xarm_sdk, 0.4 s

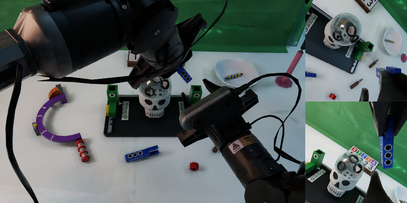R 348 -59 194, 93 35 -9, 36 -83 44, 41. L 372 -12 245, 58 -27 -77, 39 -73 56, 8. Camera 17 30 537, 67 -1 -75, 1 -100 3
right.set_servo_cartesian([348.0, -59.1, 194.2, 102.1, -63.4, 99.9])
right.set_gripper_position(351)
left.set_servo_cartesian([371.7, -11.7, 245.4, 144.0, -18.6, 41.5])
left.set_gripper_position(65)

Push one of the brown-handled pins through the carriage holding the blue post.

right.set_servo_cartesian([354.3, -77.5, 147.6, 134.2, -71.3, 57.2])
right.set_gripper_position(360)
left.set_servo_cartesian([371.7, -11.7, 245.4, 143.9, -18.6, 41.5])
left.set_gripper_position(0)
